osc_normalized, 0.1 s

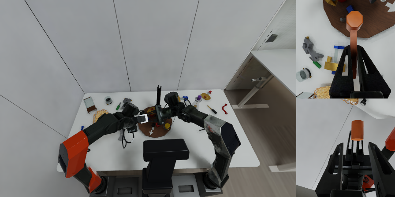R 289 25 187, 6 89 -45, -87 -18 -46, 33. L 281 91 171, 50 -31 -81, -87 -18 -46, 7. Camera -75 21 831, 62 0 -79, -3 -100 -2

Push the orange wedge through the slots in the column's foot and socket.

[-0.003, 0.027, -0.012, 0.000, 0.000, 0.000, 0.28, 0.000, 0.000, 0.000, 0.000, 0.000, 0.000, 1.00]
